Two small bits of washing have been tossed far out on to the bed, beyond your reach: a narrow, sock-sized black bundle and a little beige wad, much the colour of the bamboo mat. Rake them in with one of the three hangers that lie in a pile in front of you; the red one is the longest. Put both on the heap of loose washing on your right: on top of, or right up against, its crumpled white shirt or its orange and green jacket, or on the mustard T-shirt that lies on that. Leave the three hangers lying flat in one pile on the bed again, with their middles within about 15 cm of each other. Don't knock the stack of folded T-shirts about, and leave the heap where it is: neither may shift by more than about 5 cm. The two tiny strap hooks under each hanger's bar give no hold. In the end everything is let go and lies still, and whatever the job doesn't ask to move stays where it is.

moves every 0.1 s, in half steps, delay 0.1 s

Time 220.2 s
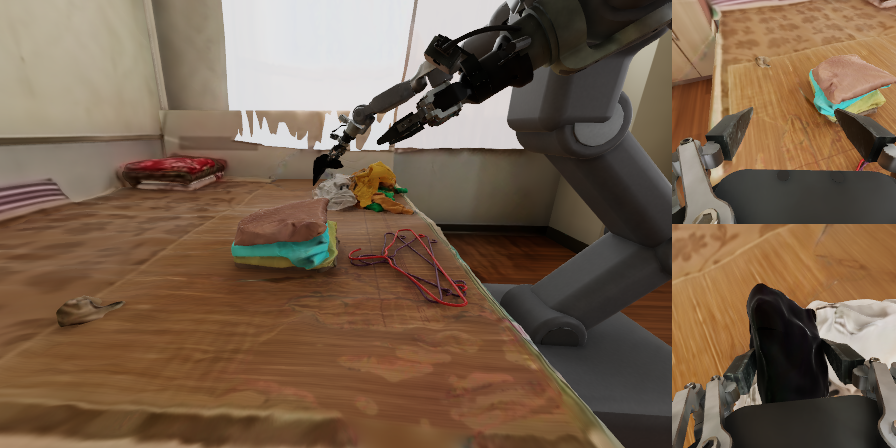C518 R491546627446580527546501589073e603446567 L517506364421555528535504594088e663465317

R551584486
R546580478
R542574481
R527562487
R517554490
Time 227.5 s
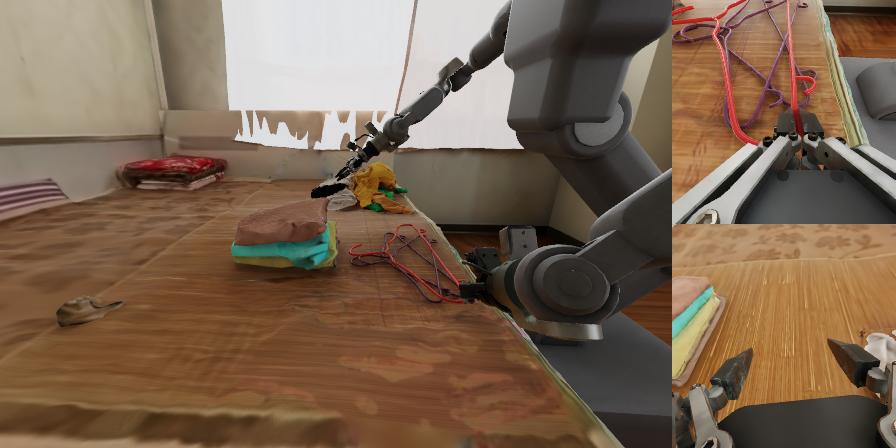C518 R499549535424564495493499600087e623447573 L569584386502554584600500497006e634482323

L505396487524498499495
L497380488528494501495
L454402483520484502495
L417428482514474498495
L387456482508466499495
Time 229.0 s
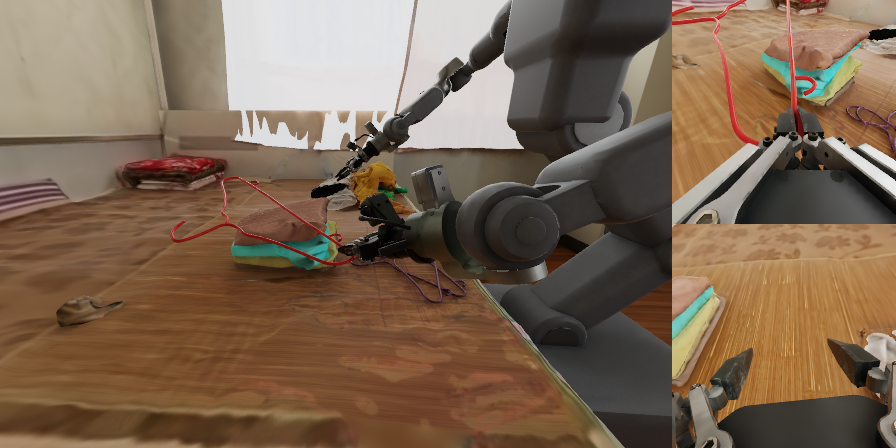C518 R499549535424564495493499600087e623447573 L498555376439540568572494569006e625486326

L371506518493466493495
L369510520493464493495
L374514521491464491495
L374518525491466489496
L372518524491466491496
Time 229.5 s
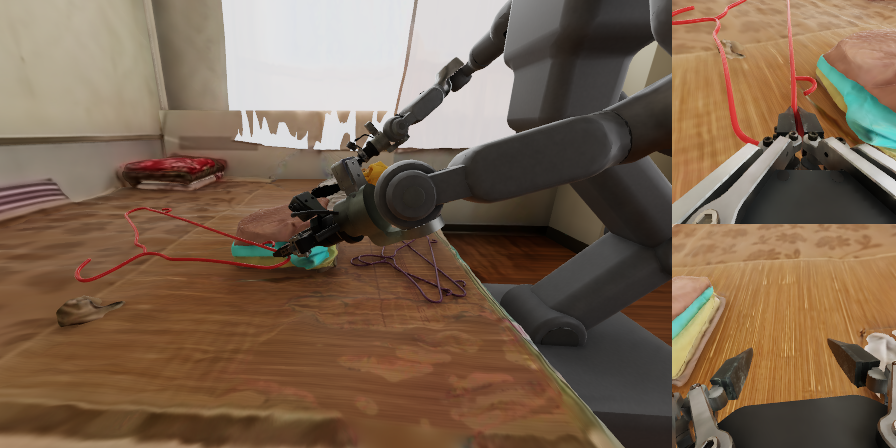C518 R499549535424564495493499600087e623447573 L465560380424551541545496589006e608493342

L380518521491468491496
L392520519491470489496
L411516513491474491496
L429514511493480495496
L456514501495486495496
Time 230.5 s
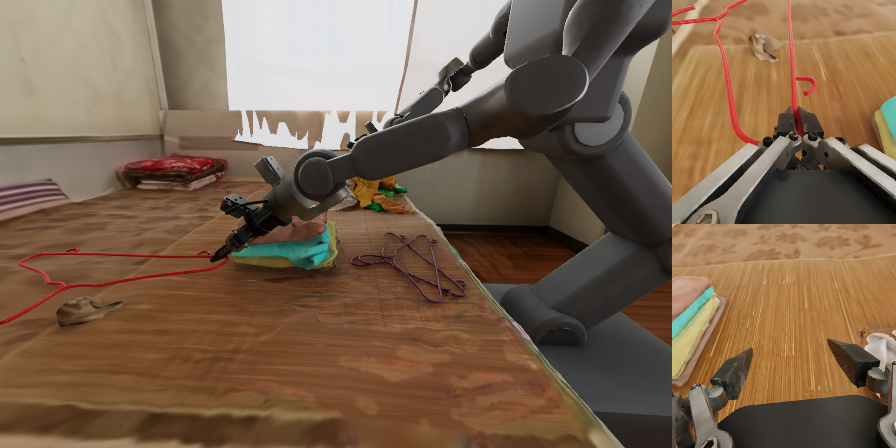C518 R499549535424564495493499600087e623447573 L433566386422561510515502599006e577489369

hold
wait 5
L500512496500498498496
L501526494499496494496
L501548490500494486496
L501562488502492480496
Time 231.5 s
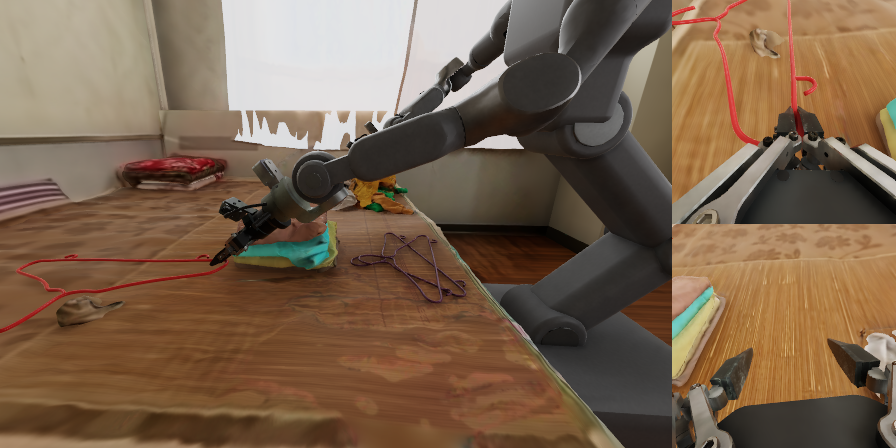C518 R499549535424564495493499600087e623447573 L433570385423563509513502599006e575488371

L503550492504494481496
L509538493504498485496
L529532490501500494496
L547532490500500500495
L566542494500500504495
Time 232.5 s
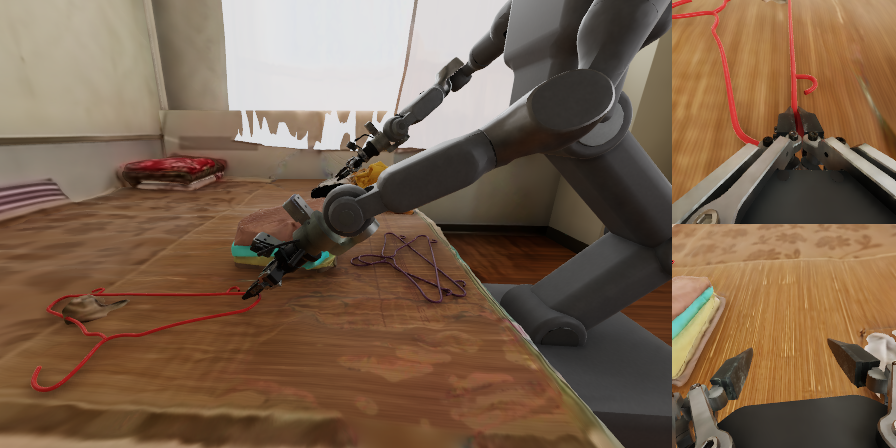C518 R499549535424564495493499600087e623447573 L452587381426567509511499599006e588495365

L604504493
L608498491502502500495
L608494491
L607494489502504500495
L608494491
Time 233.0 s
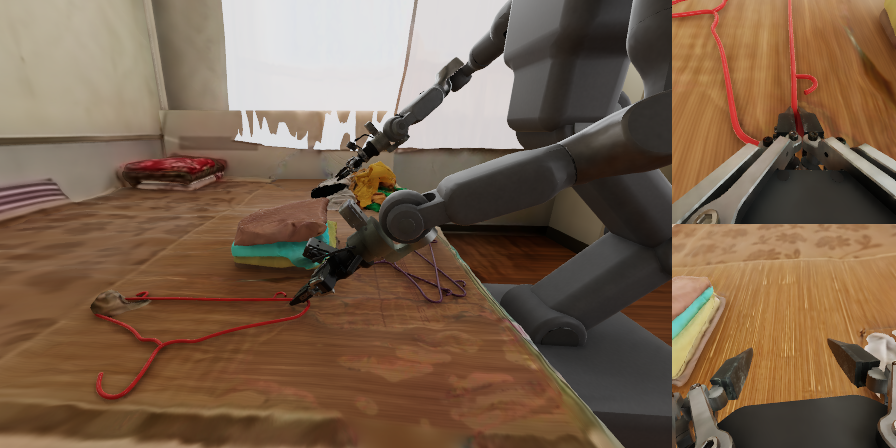C518 R499549535424564495493499600087e623447573 L478588379426567510513499599006e615501354

L609494487500504498495
L609494489
L609494485
L609496485500504500496
L609496485
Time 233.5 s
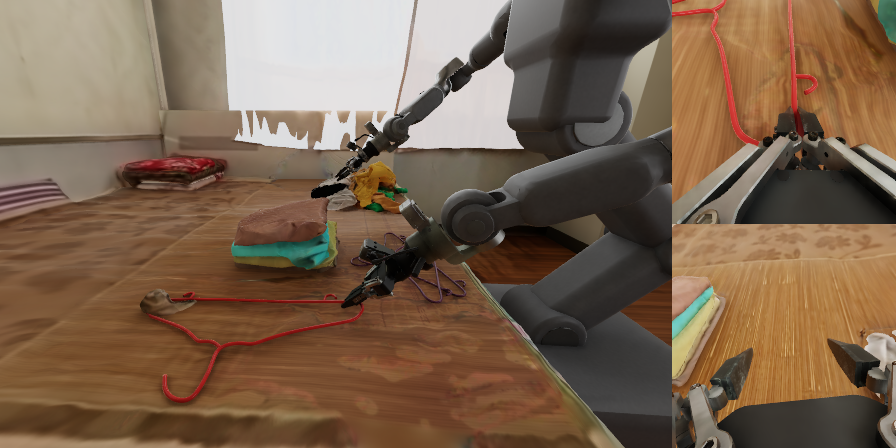C518 R499549535424564495493499600087e623447573 L505587375427568512515499599006e639497344

L609496483502504498496
L611496484
L608496481500504500495
L611498482500506500495
L608498481
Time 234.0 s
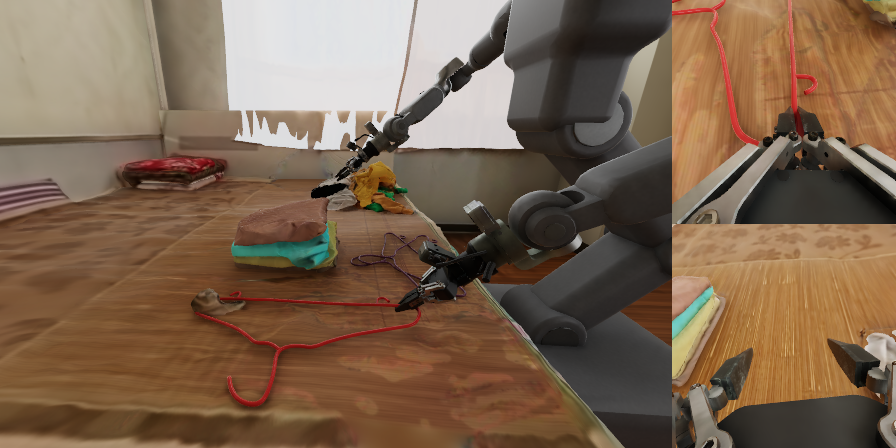C518 R499549535424564495493499600087e623447573 L532586371427567515519499598006e659487336

L606498479500504498495
L593498483
L577500485500504498496
L551500492
L533500492
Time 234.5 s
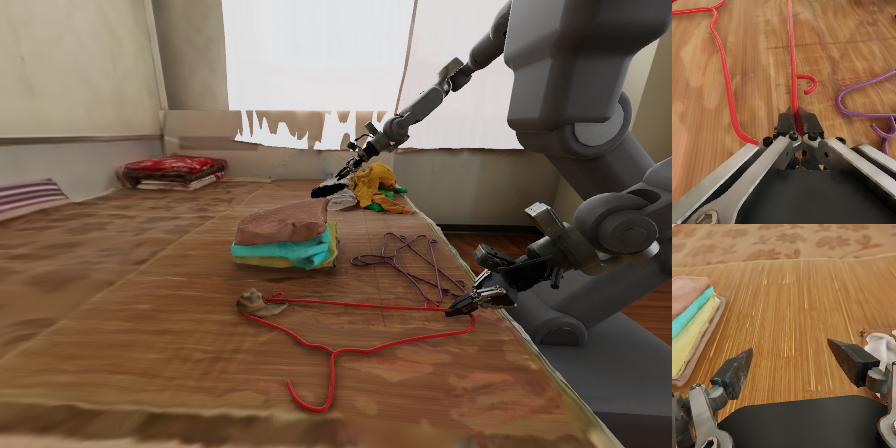C518 R499549535424564495493499600087e623447573 L554586367428568517522499598006e672475330

L516498496
L508498497
hold
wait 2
L488500501
L472500505500502500496
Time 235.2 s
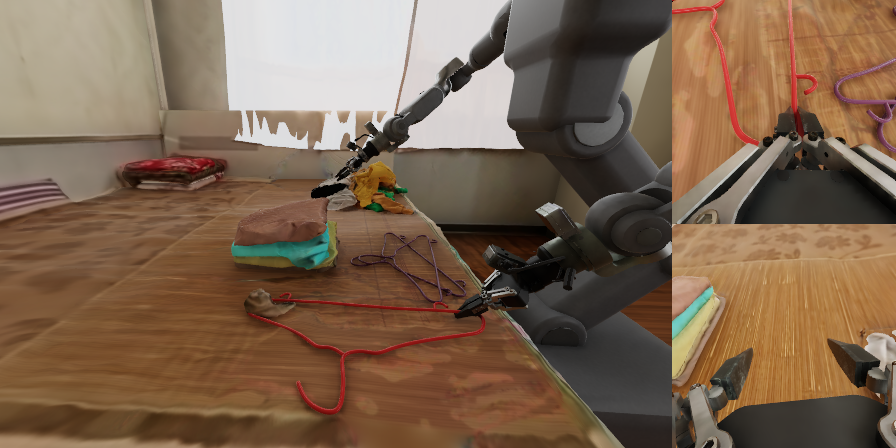C518 R499549535424564495493499600087e623447573 L557586366429568517522499598006e672473330

L439498511500504500496
L417498516500506500495
L405494518500506502495
L407494517500506502495
L427478513500504514495
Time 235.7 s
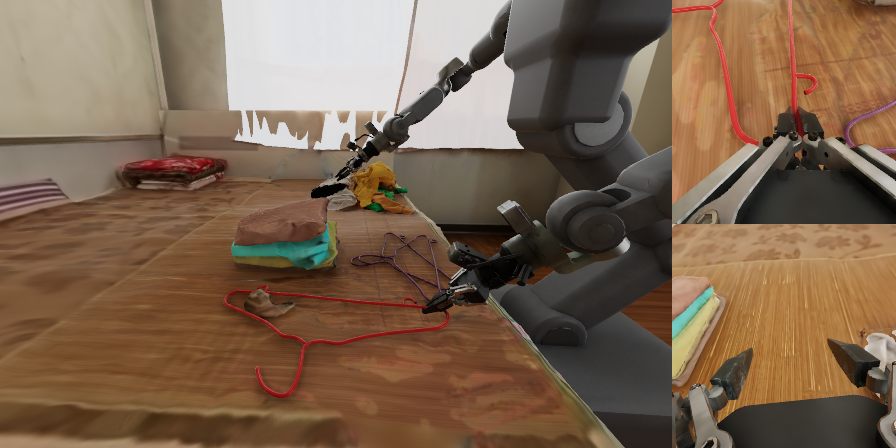C518 R499549535424564495493499600087e623447573 L540585369430568520526499596006e664479330

L447458509499502526496
L494438503502508534495
L520412498505516540496
L561408487510530531495
L579400484515542524496
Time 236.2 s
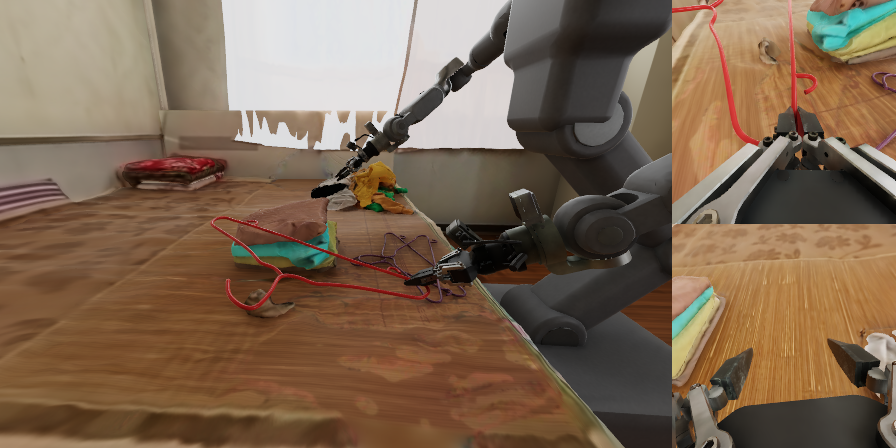C518 R499549535424564495493499600087e623447573 L534568371416544531536504593006e664477327

L584418482512548519495
L582436492510552515496
L571472503503552508496e480472472
L562498513496554502496e474502489
L549510520496554500496
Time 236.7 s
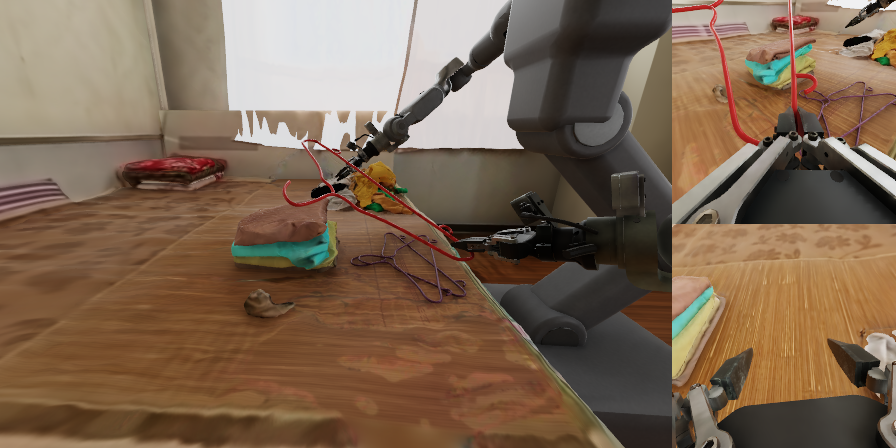C518 R499549535424564495493499600087e623447573 L555550373436528572575503566006e662461314

L537516522494554501496
L540522527494556501496e446540505
L544522529494556499496e452550516
L530534529490550499496
L523548527486546500496
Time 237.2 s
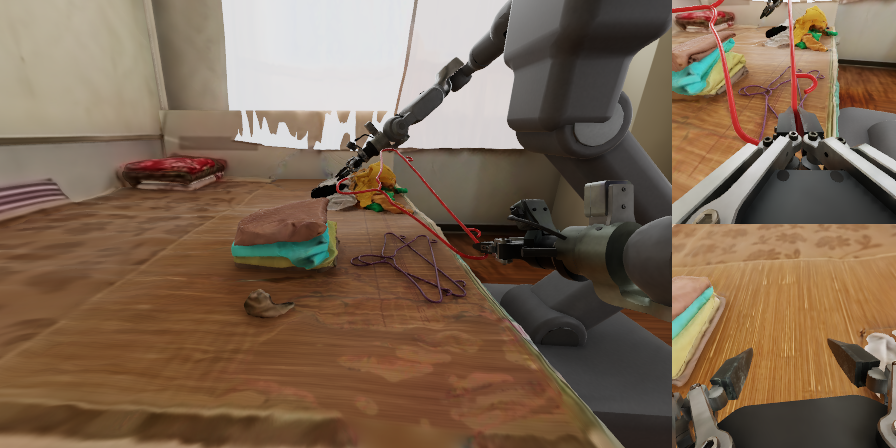C518 R499549535424564495493499600087e623447573 L569555381481533592598505518006e650468314

L509570525482530498496
L494588517476514499496
L486592514476504499496
L481590512476500499496
L485574508482500498496
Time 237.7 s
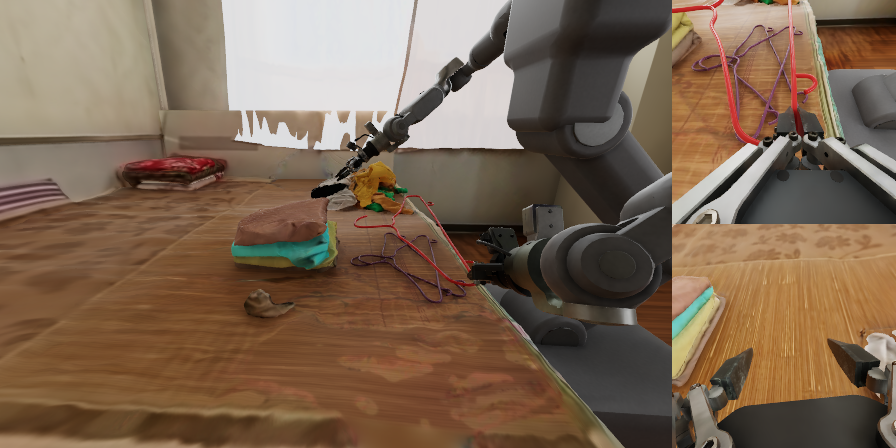C518 R499549535424564495493499600087e623447573 L571576385500552585600504498006e640478319

L489556507488500499496
L492542501494498501496
L498528502
L500516498500500500528
L498504500500500500528
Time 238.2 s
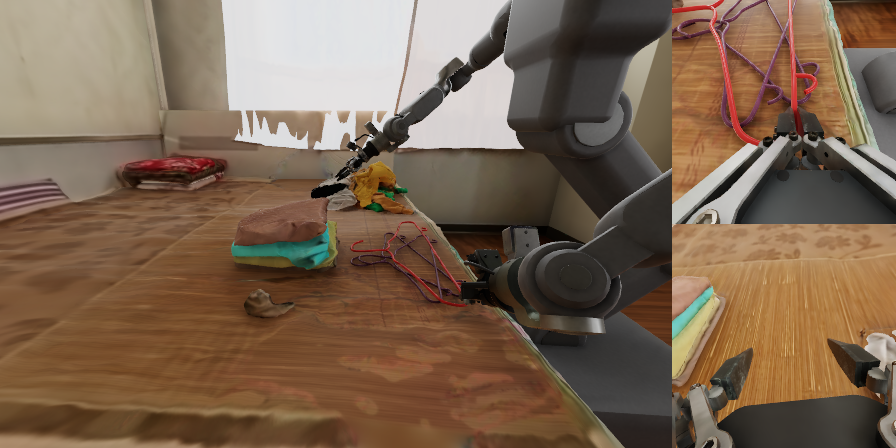C518 R499549535424564495493499600087e623447573 L569588386500559581600504497007e637484324

L496500500500500500522
L498502500500500498507
hold
hold
hold
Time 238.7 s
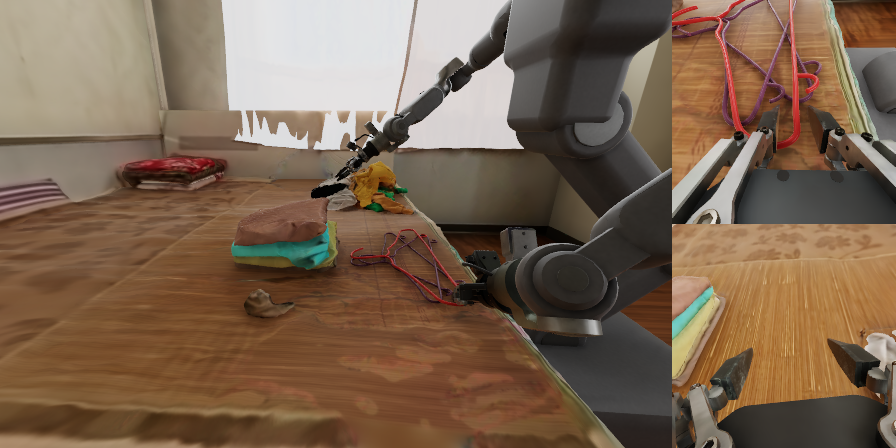C518 R499549535424564495493499600087e623447573 L569588386500559581600504497031e636483324

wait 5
L502486500
L502474500
L494440499500498502500
L486414500500496502500
L439422499496480498516
L399440500494466497516
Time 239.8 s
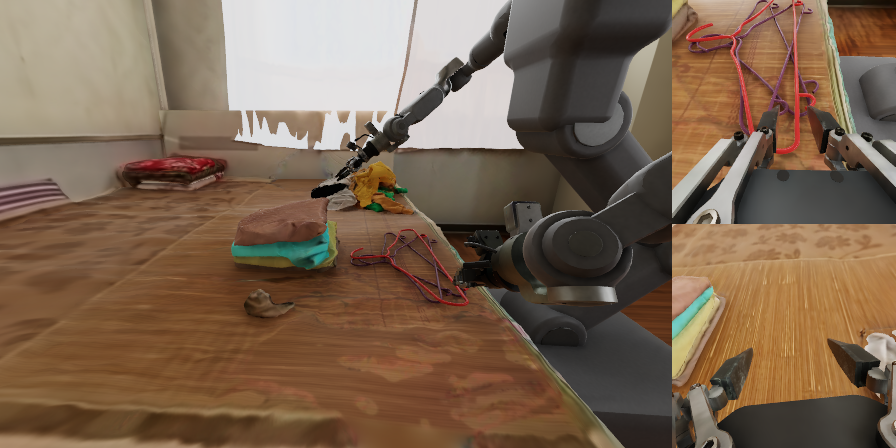C518 R499549535424564495493499600087e623447573 L566577385497560580600502503034e639478319

L379458497494460497526
L372474491491456495518
L364478494491454495524
L365476496491456495516
L363476497492456497518
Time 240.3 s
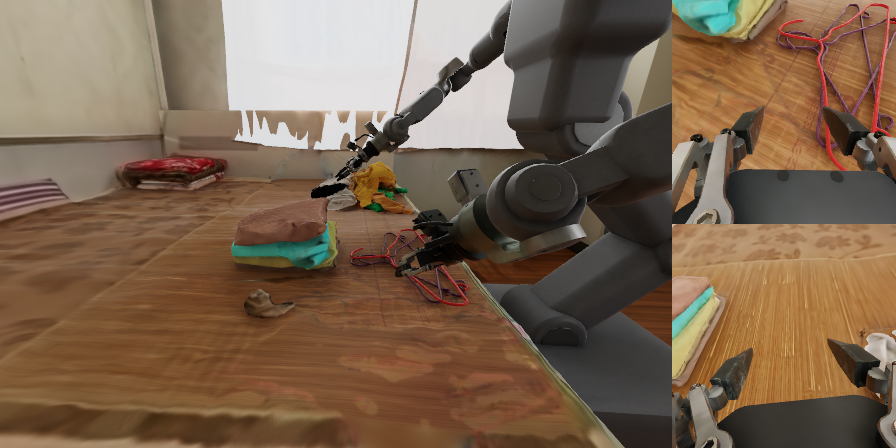C518 R499549535424564495493499600087e623447573 L535571383472568568591496542068e636480321

L363474497494456497512
L365476496494456497512
L362474493492454497507
L364476492491454495505
L364476492491456495500
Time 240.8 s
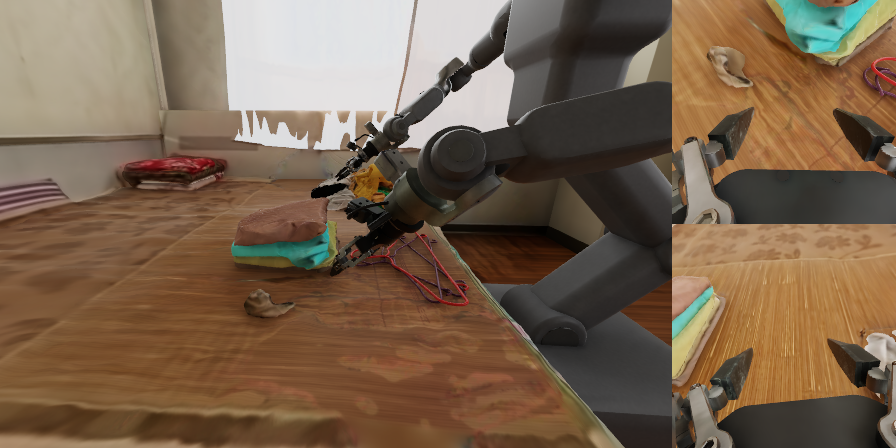C518 R499549535424564495493499600087e623447573 L501567381452575545565496576087e623490332

L370478492493458495500
L378480493493460495500
L402484492494468497500
L420498471487470494500e391422453
L448500484489482495500e428454487
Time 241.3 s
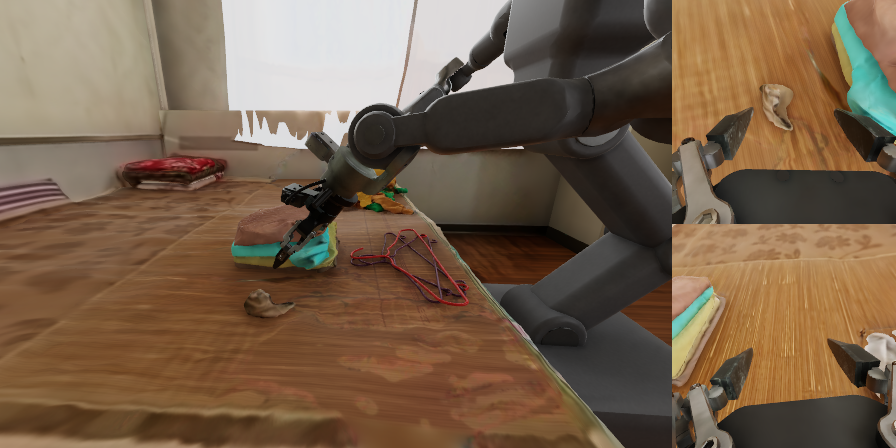C518 R499549535424564495493499600087e623447573 L472563380443579523534497594088e601488337

L469498492494492499500
L487500495
L496500498
hold
hold
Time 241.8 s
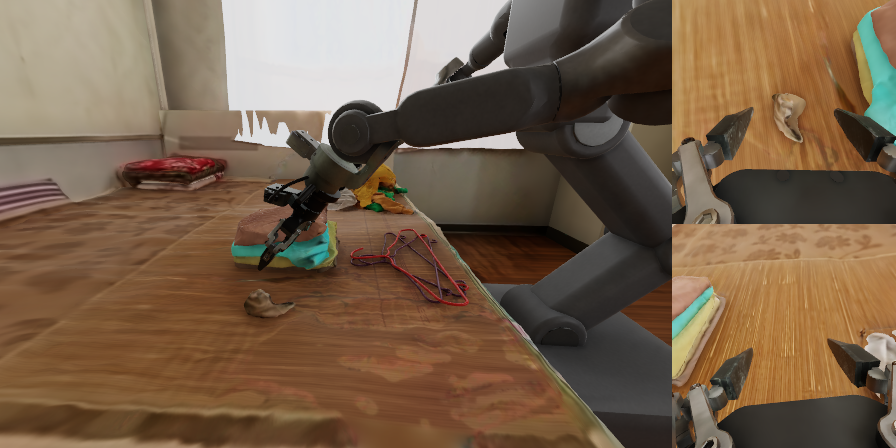C518 R499549535424564495493499600087e623447573 L466563378444581516528500596088e592484337

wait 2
L494508503500498500500
L490518503500494500500
L481544508500486500500
L473564509500480500500e467510544
L475566507500484498500e463502541
L477560497496488498500
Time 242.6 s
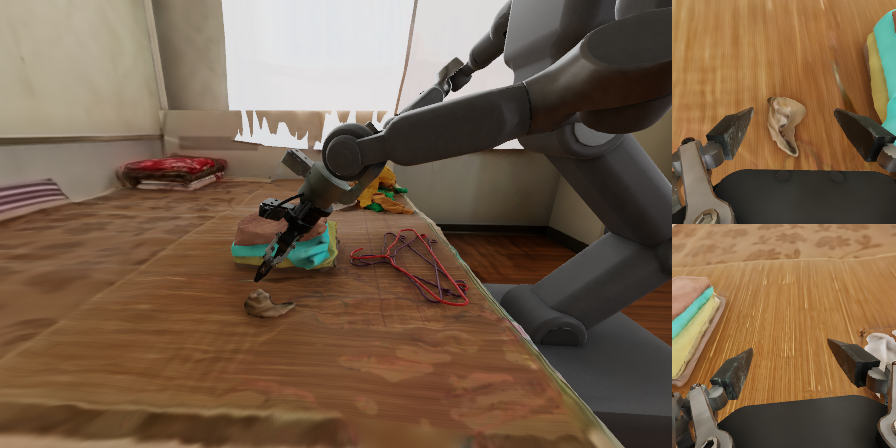C518 R499549535424564495493499600087e623447573 L462572381442581511518499598088e588486344

L481554496498492500500
L490554499
L493550491
L491548493
L494538497
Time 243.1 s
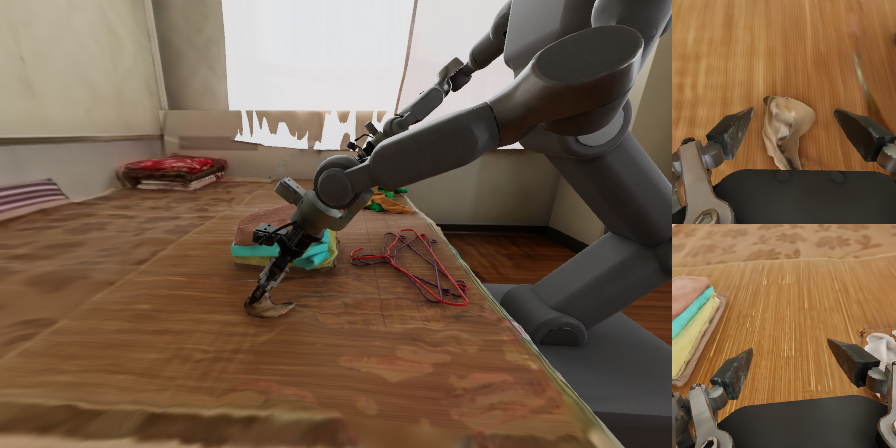C518 R499549535424564495493499600087e623447573 L457585381441580508514500599088e581487353

L497528494
L497512494500498500460e488492503
L500504496500498500460e492492497
L500500496498500500460
L500500496498500500460
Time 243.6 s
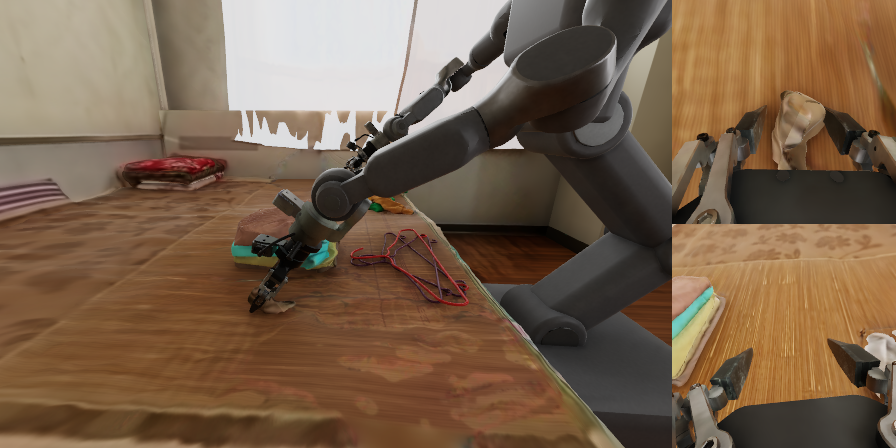C518 R499549535424564495493499600087e623447573 L457589381441581508513500599054e578486356

L500500498500500500460
L500498498500500500460
L500498498500500500460
L500500500500500500460
L498500502
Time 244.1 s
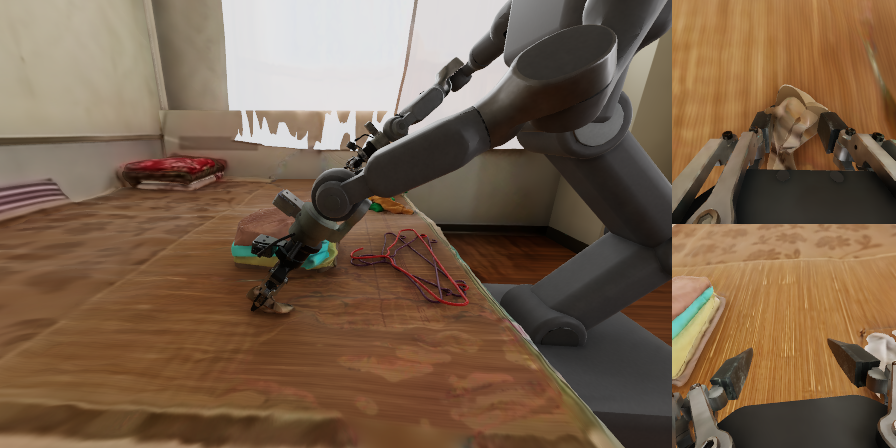C518 R499549535424564495493499600087e623447573 L457589381442581507513500599041e578486356

hold
hold
hold
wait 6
L502486498
L504472498
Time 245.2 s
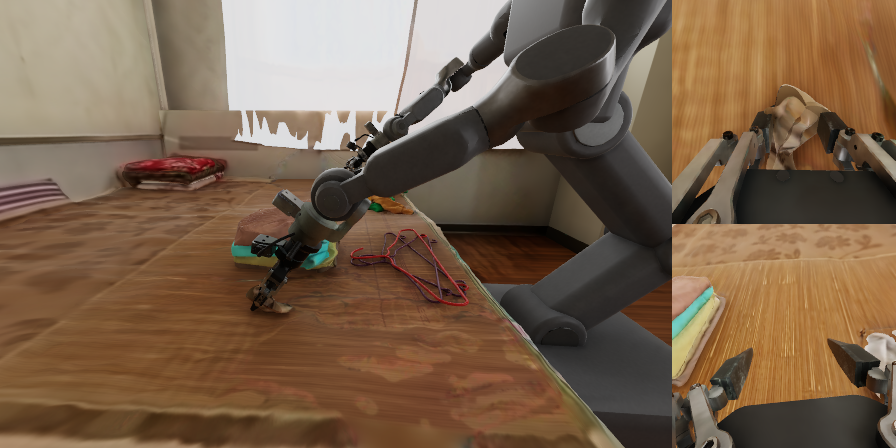C518 R499549535424564495493499600087e623447573 L456589381442581507513500599041e579486355

L510436499
L518410502502502502490
L538388515505510511490
L563386524508516515490
L599414538510524519490e595468388
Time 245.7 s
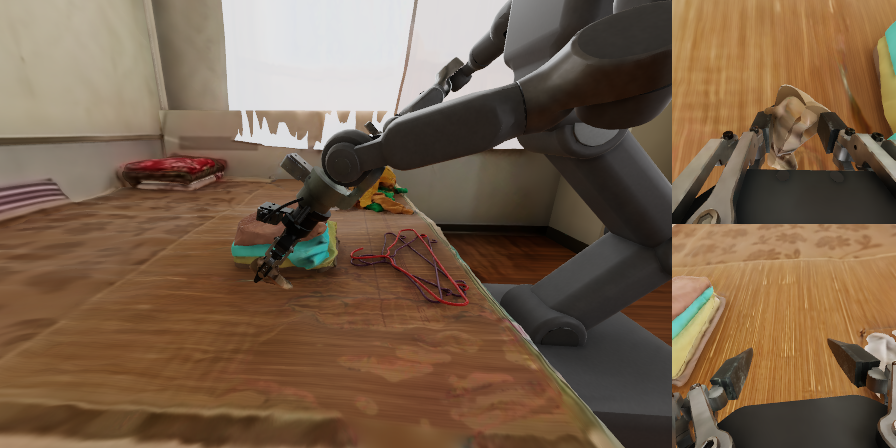C518 R499549535424564495493499600087e623447573 L462570380439579510516500599041e589484340

L613430551513530525490e600456391
L633458552511534523490
L640468557513534523490
L638470556513532523490
L636472558513532523490
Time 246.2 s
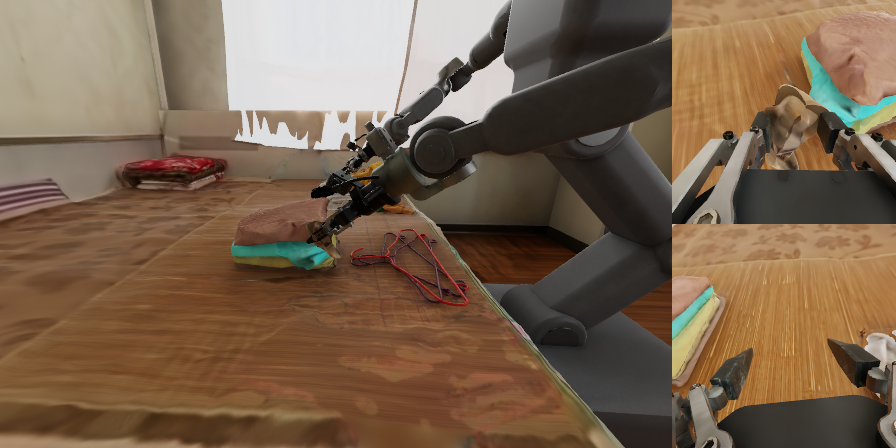C518 R499549535424564495493499600087e623447573 L490553390429560535542496591041e613474317

L628478573510530519490
L621486582506528513490e549486486
L599490605505524509490e533514506
L578496613502518504490
L548502629498512498490
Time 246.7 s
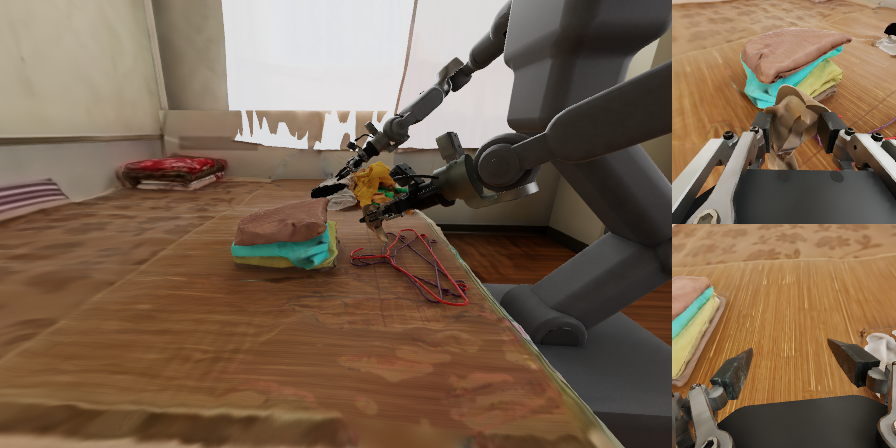C518 R499549535424564495493499600087e623447573 L518549411432547556563499578041e624470313

L531510635493508493490
L503510639493504491490
L486514637491500489490e464594601
L478520632488498487490e456590618
L476524630488496485490
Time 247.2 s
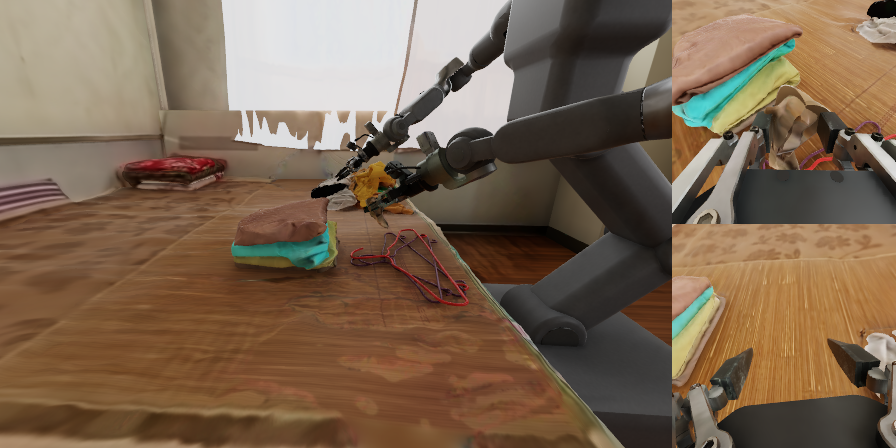C518 R499549535424564495493499600087e623447573 L523554446439558554566499575040e618489332

L473526626486496486490
L475528628486498486490
L475532624486498486490
L475536622486496484490e420508637
L481558591488496487490e428492601
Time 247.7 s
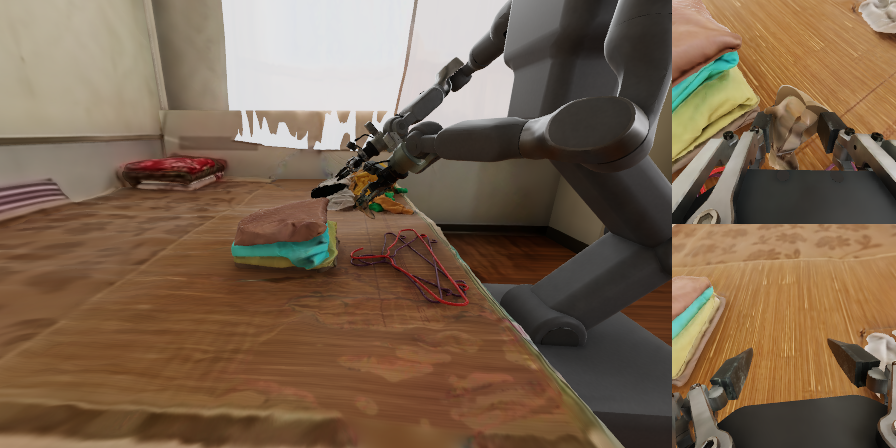C518 R499549535424564495493499600087e623447573 L517561480447572545564499577040e604502366

L481576559489500495490
L494602517491500495490
L500602500
L498588486e475488509
L501570490e471486508
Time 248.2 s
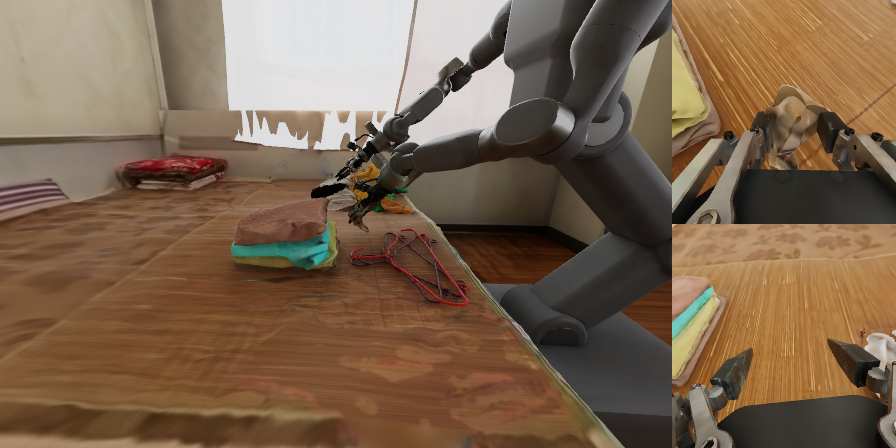C518 R499549535424564495493499600087e623447573 L515580492451576542564499577040e594501383

L495544493
L499534494
L502518498498500500539
L500506498498500500539e490496501
L500500500500500500534e490496499
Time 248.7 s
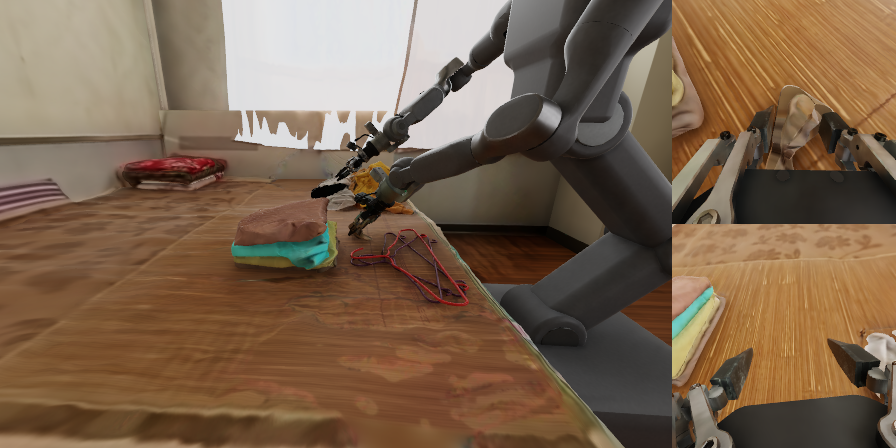C518 R499549535424564495493499600087e623447573 L515589491451577541564500577052e591500384

L498500498500500500516
L499502494
L500502496
hold
hold
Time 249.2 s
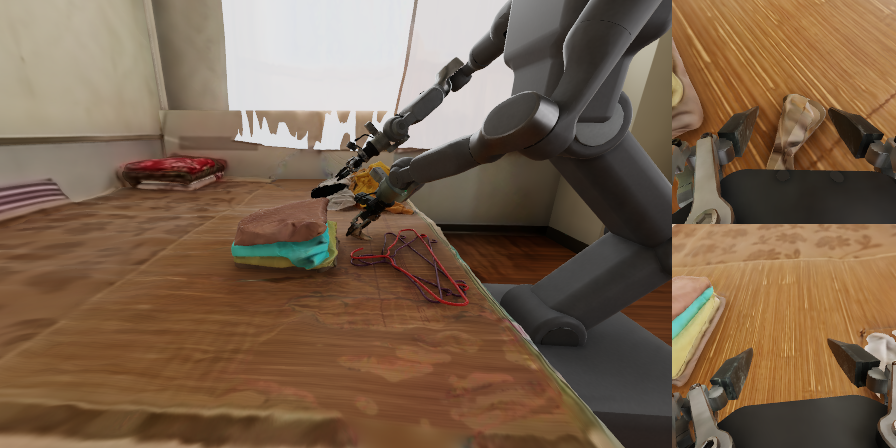C518 R499549535424564495493499600087e623447573 L515589491451577541564500577077e590499384

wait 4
L502488498
L502476498
L504442500
L510416499
R503502490498504498500 L512390484504498503500e482484438
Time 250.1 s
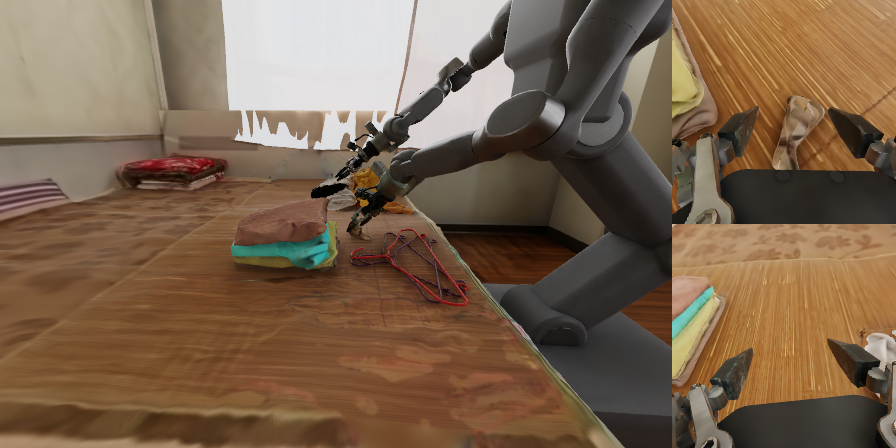C518 R499549535424564495493499600087e623448573 L515582488451578539563501577077e590499379

R508504481498510498500 L516378468505498505500e480480422
R518510449498518496500 L515392438505500509500
R527516424495524493500 L519408423509496509500
R535522391493532489500 L521444395507492509507
R540524382493540489500 L523458390509494511507e529460378
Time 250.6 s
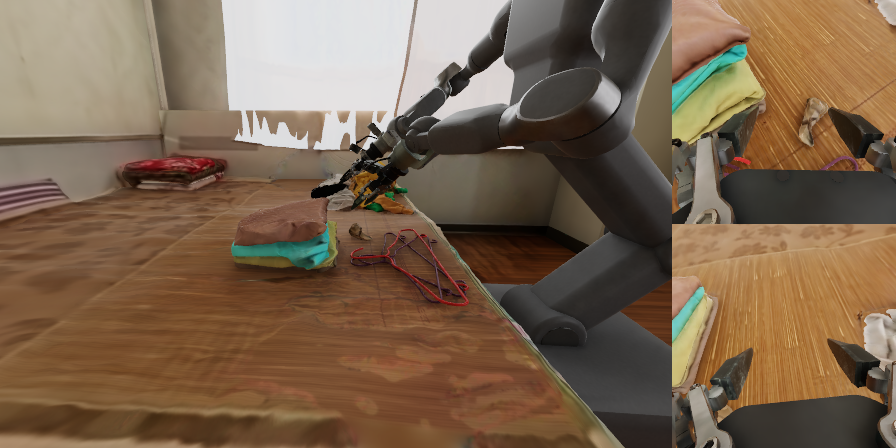C518 R503551528427568509512499599087e620454569 L518559471445573540559501580078e591494357

R542524364491540489500 L520472383507492509507e529448378
R544526368491540489500 L516474381505492509500
R538524379491536491500e464606400 L512476386507492507500
R535524393493534489500e471596395 L508484380505490505500
R530522418495530491500 L495484380505490505500
